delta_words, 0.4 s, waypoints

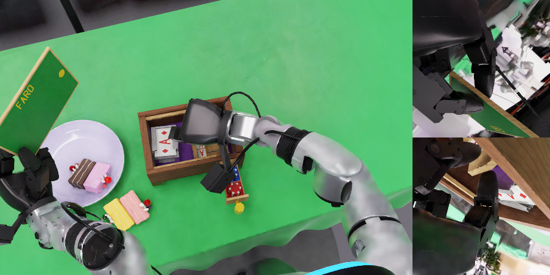R -28 705 308, -18 92 34, -98 -18 -2, 18, tips 15 68 130, 15 94 125, -32 41 64. L -303 550 221, 33 -73 59, 87 0 -49, 4, tips 7 -79 119, 8 -90 126, -39 -44 57. Camera 771, 0 92 40, 100 0 0

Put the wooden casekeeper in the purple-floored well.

R up 10 tipaway 0 open 10t500499500i500500500 L tipaway 0 close 4t500500500i500500500
